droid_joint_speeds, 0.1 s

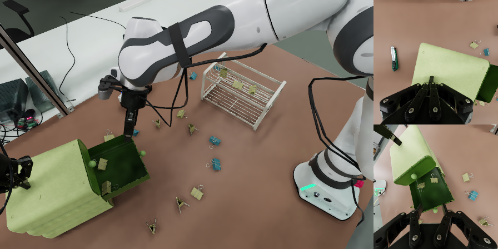R joints 23 24 7 -101 33 128 -40, 541 -106 201, -13 47 -87, 73 -55 -41, 61. L joints -16 24 -18 -92 7 116 -34, 582 196 234, 0 -1 -100, -1 -100 1, 0. Camera 153 3 780, 40 -39 -83, -70 -72 0

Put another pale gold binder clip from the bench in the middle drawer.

[0.00, -0.14, -0.30, -0.24, -0.46, -0.02, 0.51, 0.30, 0.00, 0.00, 0.00, 0.00, 0.00, 0.00, 0.00, 1.00]
